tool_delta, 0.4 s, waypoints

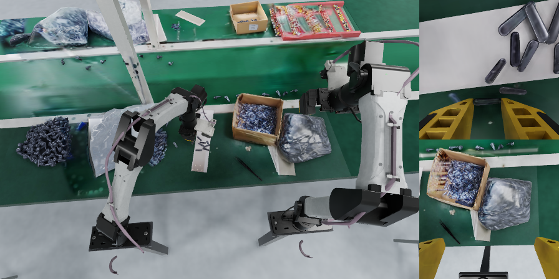R 318 562 421, -5 90 43, 100 3 5, 94. L -97 853 504, 1 100 1, -23 2 -97, 28. Camera 871, -2 87 49, 100 3 0

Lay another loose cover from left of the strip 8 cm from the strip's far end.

R500500500500500500500 L512474452518506444490
